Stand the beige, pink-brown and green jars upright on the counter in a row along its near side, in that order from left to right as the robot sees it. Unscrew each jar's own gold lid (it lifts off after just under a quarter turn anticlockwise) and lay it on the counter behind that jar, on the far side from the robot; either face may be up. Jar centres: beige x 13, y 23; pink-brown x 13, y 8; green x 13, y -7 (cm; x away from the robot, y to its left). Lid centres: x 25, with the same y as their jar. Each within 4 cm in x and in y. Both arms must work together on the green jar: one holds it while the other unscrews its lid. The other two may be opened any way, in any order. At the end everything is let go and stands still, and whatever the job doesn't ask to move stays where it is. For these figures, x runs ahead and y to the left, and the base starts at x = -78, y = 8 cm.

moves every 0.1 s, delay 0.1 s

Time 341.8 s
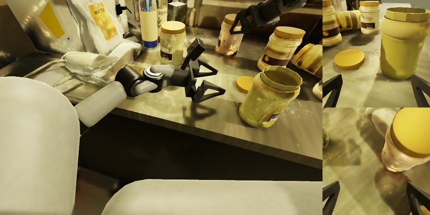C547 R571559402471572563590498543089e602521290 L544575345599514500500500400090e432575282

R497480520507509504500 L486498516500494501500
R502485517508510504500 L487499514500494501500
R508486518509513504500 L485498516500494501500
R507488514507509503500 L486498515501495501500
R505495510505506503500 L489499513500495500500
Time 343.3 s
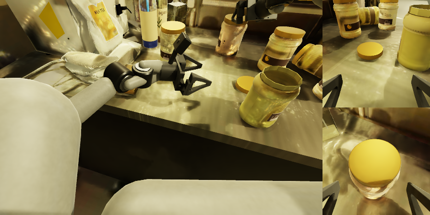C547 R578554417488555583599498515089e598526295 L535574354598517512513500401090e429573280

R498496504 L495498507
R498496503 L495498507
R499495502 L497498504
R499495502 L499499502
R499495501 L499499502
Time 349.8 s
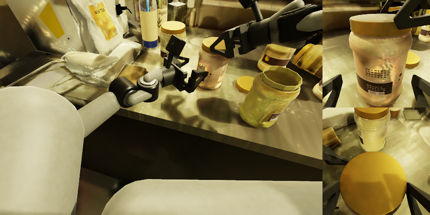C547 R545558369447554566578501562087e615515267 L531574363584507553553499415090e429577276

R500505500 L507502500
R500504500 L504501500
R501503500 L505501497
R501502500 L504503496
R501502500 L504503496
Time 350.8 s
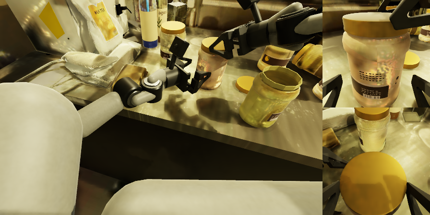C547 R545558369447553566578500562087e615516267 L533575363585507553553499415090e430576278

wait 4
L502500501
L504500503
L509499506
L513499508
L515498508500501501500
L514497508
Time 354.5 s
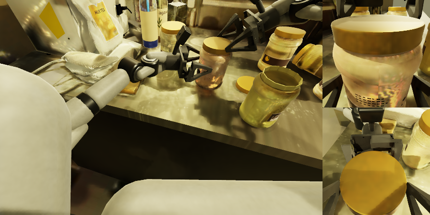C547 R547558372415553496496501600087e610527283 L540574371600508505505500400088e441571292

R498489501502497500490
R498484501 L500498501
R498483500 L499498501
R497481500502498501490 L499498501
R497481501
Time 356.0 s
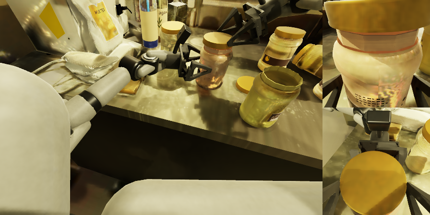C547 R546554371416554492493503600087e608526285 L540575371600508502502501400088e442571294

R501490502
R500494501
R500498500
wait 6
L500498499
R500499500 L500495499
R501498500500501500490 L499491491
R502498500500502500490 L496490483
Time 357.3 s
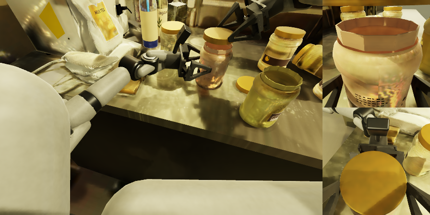C547 R546551372416553494493501600087e608525285 L540574370600509502502501400088e440571292

R503500501500504499490 L495489471
R502502501500505499490 L495491463
R502503501500504500490 L499491466
R503508500499504500490 L498494467499503498490
R503510500499505500490 L497496463499502498490
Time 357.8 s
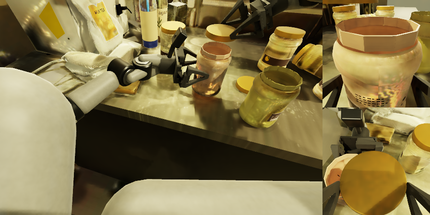C547 R548549372415553500499498600087e610524283 L535573358599510503503500400088e431569285

R502512500498505499490 L499495461500502498490
R502523500498505499490 L500495466500502498490
R502533499498504500490 L499496470500502497490
R501543498498503500490 L502496479500502497490e493501490
R501545499498503500490 L504497488499502497490
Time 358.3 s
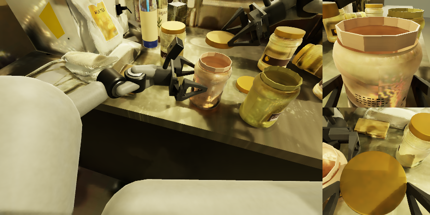C547 R549558373415553506506499600087e611526281 L532574345599511501501500400088e424567277

R499541498 L505497493
R500541498 L504498495
R499543498499501499490 L504499496
R499544498 L504499496
R499541498498502499490 L503500496
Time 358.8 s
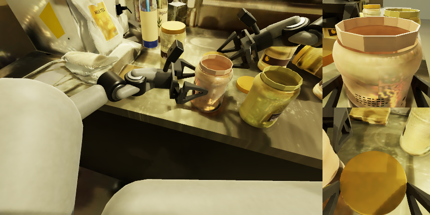C547 R549574372415553507508499600087e612532281 L532574344600510501501500400088e424568276

R500536499 L503500495
R500530500 L504500495
R499525500 L504500495
R499519499e501512500 L504501495
R499516498500501500490e501511499 L503501495
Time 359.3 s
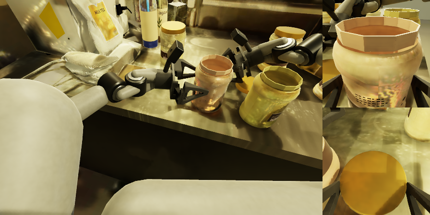C547 R549587373416553508509500600087e612538282 L533575344600509501501501400088e424568276

R499515498 L503501495
R498514498 L503501496
R499513499 L503501496
R499513499 L502501497
R499512499 L502501497
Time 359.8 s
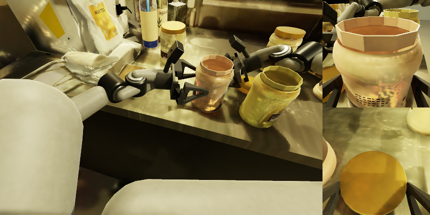C547 R549591372415553508510499600087e612541282 L533575344600509501501501400088e424569276

R500512500 L502501497
R500510500 L502501498
R500509499499501499514 L501501498500500500514
R500507499
R499506499
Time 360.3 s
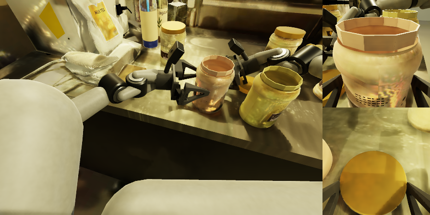C547 R549593372415552509510499599087e612542283 L533575343600508500500501400089e424569276

R499506499
R500506499
R499505498
R499503499
R499502500
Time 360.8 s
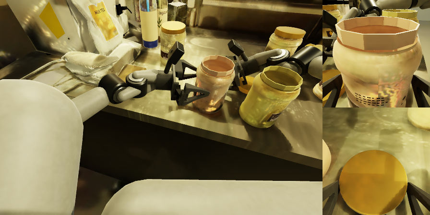C547 R549594372416553509510499599089e612542283 L533575343600508500500501400090e424569276

R500501500
hold
hold
hold
hold
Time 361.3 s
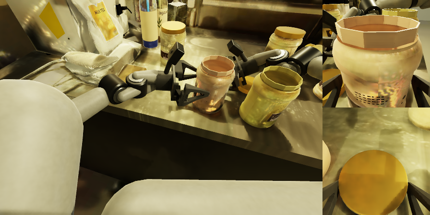C547 R548594372416553509510500599089e612542283 L533575343600508500500500400090e424569276

hold
R502499499 L497499500
R505498499 L494499500
R508492500500501500500 L488498501
R509486501500502501500 L483495502
R501474506500507501500 L479494505501498499500
R491463511501510501500 L478494509501497499500
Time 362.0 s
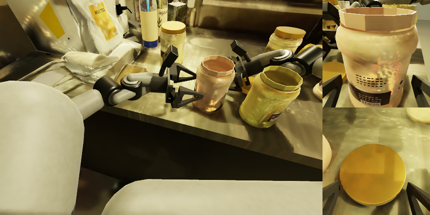C547 R552592373417554512516502599089e613540281 L527577343600509502502499400090e422567274

R490468510503507500500 L486495506
R489472509502507500500 L489495507501497500500
R487473510499511499500 L488495510501496500500
R481465511500511499500 L485495513502495500500
R477459513502510498500 L486495515502494499500
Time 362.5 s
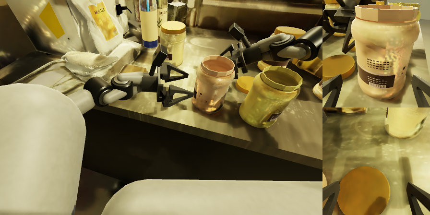C547 R547581377421555526532501595089e613534281 L522577345599510505505499400090e419564272

R477462513500510497500 L487497517501493499500
R475463511500510497500 L487498519501492499500
R474462511500510496500 L486498520501492500500
R473463511498510496500 L487497520501492500500
R472461512498510496500e480491521 L487497521501491500500
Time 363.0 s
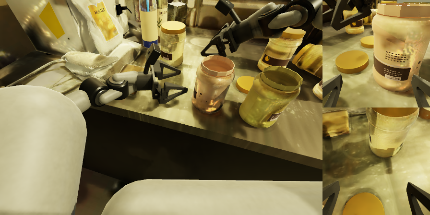C547 R536565383433563540552501585089e606527287 L517579352598510517517500401090e418564271

R474463516499510496500e475492524 L487498522501491500500
R473467517498510496500 L486499523501490500500
R475474516497509496500 L487497521501491500500
R475479516498507497500 L491496517501493499500
R479485516499505498500 L492496515501494499500
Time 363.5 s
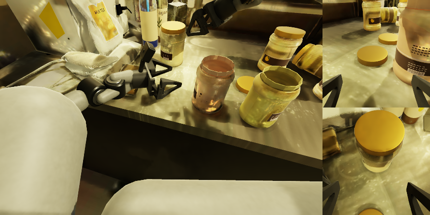C547 R527554392448571548567499574089e594523297 L512580360595511529530500404090e418565271

R483491514499504499500 L492497514500495500500
R487492512499504500500 L493496512501496500500
R490493510 L494494511501497500500
R491495508 L496493509501497499500
R494498507 L496494508
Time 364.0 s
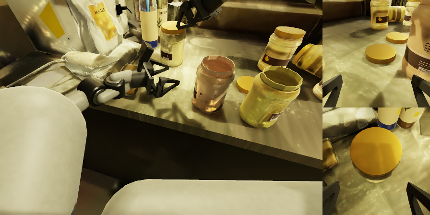C547 R521554397452573548571500571089e585522302 L511581363594511534534499406090e419565271

R494498506501501500500 L495494507
R493497505 L495493508
R493497505 L496493507
R495497505 L497494506501498500500
R496497503 L497494506
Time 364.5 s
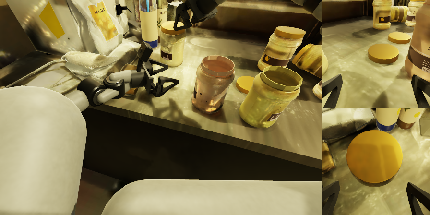C547 R520555399453573549572499570089e582523304 L510581364593511535535499406090e419566271

R496495502 L497493505
R497494501 L498493504
R498495501 L499495503
R498494501 L499497502
R498494501 L499497502
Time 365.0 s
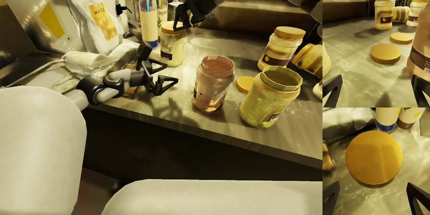C547 R519555399453573549572499570089e581523304 L510581365593511536536500407090e419565271

R498495501 L500497501
R499496501
R500498500
R500498500
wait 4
R499501501500500500493
R499503501500500500493
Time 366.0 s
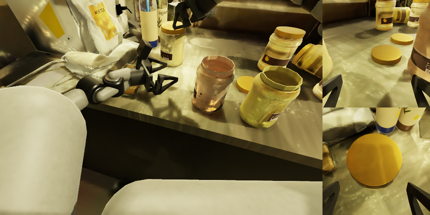C547 R519554399452573549571499570087e581523304 L509580365593511536537500407090e419565271

R497508501499500500504
R496512502499500499506
R495514503
R495516504
R494515505
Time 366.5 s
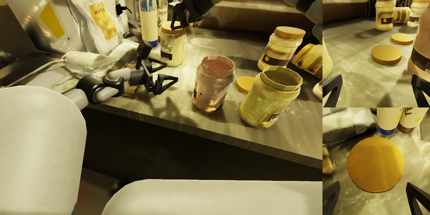C547 R517556401452572550571499570088e579523305 L509580365593511536537500407090e419565271

R494512505
R493507504
R492505505
R493504506
R492502506
